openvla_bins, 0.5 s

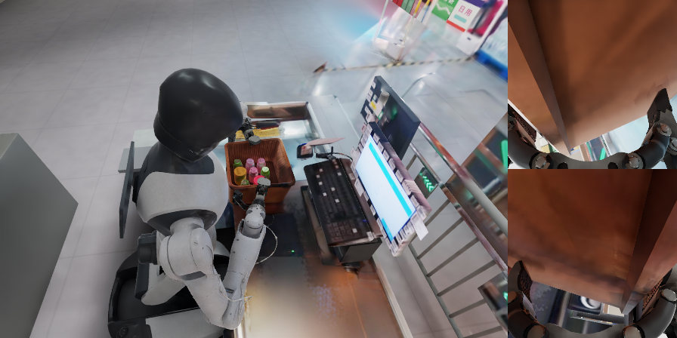R 42 88 1268, 18 -59 79, 13 -78 -62, 121. L 4 -97 1430, 32 91 -27, -17 33 93, 121. Camera 1138, 0 -66 -75

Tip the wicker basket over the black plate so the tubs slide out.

134 148 83 127 118 134 255 131 146 81 126 119 135 255
